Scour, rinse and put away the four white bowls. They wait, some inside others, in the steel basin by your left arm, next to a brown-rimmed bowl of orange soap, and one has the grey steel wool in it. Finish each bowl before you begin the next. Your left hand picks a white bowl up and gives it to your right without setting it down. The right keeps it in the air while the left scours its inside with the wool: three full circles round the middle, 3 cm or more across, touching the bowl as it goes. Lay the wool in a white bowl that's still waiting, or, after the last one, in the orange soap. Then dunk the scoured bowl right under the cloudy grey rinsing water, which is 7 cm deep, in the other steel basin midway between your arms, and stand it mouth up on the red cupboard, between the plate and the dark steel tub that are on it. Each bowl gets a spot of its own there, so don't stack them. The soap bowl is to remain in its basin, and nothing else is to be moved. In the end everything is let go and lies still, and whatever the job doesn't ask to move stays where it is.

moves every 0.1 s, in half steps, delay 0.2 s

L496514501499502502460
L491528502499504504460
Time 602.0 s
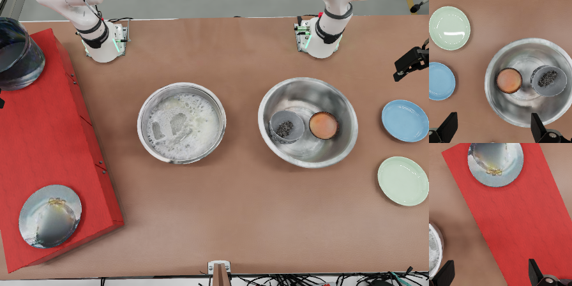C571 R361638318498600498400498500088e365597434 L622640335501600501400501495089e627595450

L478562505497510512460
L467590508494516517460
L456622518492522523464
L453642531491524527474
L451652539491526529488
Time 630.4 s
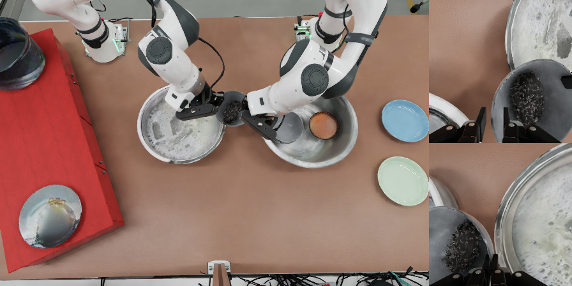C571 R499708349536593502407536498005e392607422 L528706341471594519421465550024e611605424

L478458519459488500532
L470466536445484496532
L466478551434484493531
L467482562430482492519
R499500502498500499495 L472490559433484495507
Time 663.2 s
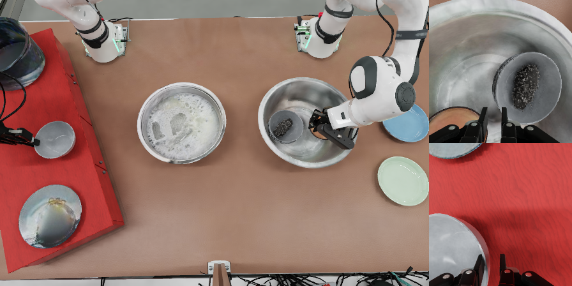C571 R341712320537593500407537497023e360603421 L591725337471594516417467546020e618601430

R488434507 L494512498
R489424512 L491524496
R489422518504502507500 L486534492501498498500
R491438520504504507500 L486534492
R491448518504504507500 L482546489
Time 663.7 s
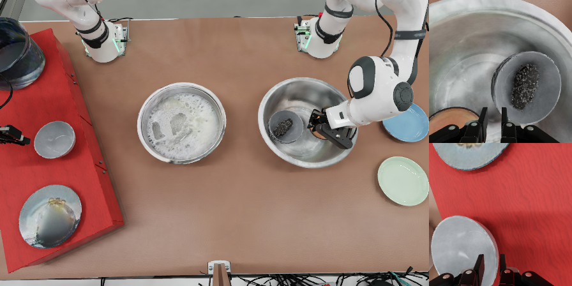C571 R339702318539592499408539495023e359602423 L590725338472595516418467546020e617601430

R491460520505504505500 L481554487502496499500
R491474520507504506500 L485550486
R491486518507504506500 L487552488
R491492518506504508500 L487548486
R491496518506504508500 L489540487
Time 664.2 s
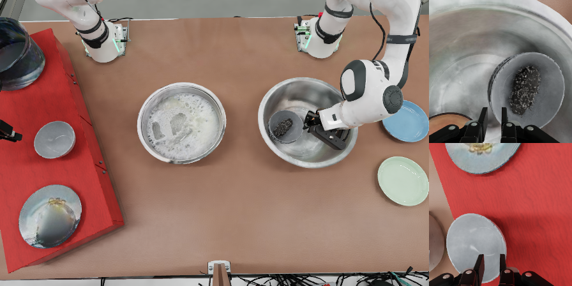C571 R339694318539592499408539495023e359601425 L587731339473595517417468546020e615602428

R491496518506504508500 L489538487
R492496516504504507500 L490536489
R496494514503504505500 L490536489
R501494511 L492532490
R504496509 L494532490
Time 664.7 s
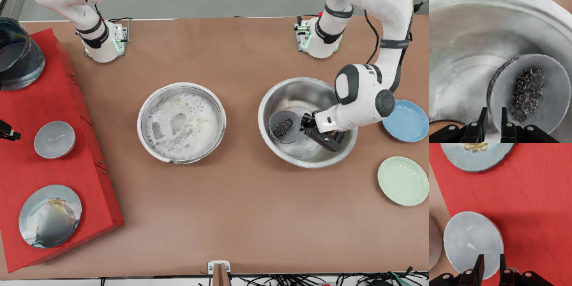C571 R338693319537593500407537497023e359601426 L586735339473595517417468545020e613603426

R504500507 L492534490
R504504507 L494530490
R502506507 L494528490
R501506504 L494526490
L497522489
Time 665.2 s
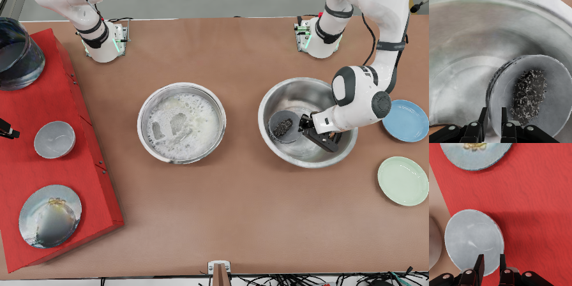C571 R338692320536593501407536498023e359600427 L585737340473595517417468546020e612604425

L497522489
R499500496 L497520489
R499500496 L497520489
L498518491
L498514491
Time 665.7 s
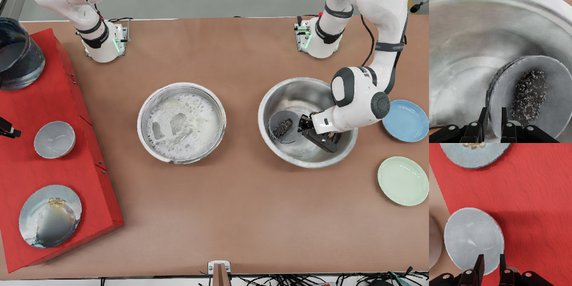C571 R338693321536593501407536498023e359600427 L585738339472595517417468545020e611604425

L498506491
L496498491
L496494493
L497494497
L499496502
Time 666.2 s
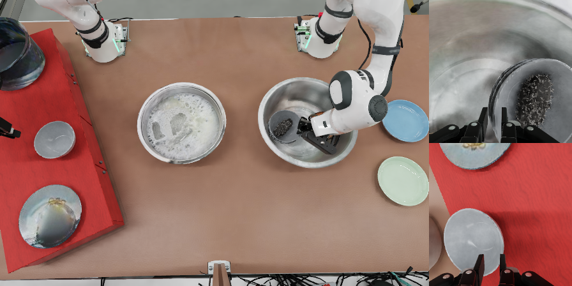C571 R338693321536593500407536498023e359600427 L585741338473595517417468545020e610606423

L499498504
L500500506
L500500506
L500500506
L501498504
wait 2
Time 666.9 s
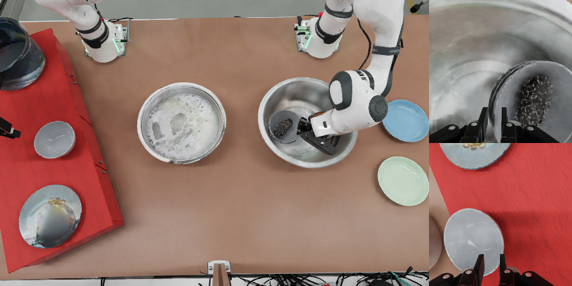C571 R338693321536593500407536498023e359600427 L584741338473595517417468545020e610606423

L501498502502500501480
L501498502502500501480
L502498501500500500481
L500498500500500500495
L501500498500500500495
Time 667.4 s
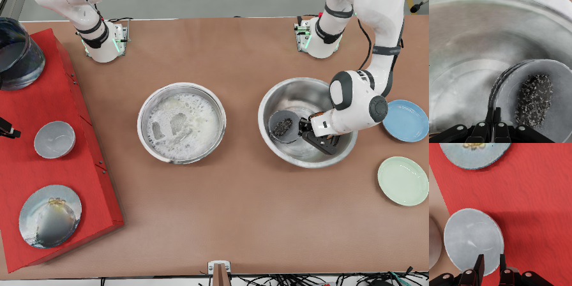C571 R338693321536593500407536498023e359600427 L585741338472594517417467545005e610606423

L499500498500500500495
L499500498
L499500498
L499500498
L499500498
L501498498
L501498498
L499498498
L501498498
L501500498
L501500498
R514498502500500500514 L501494498
R528496505500500500514 L499490498
R563492512500500500513 L499472498
R592486520 L501456498
R629480529 L500424500
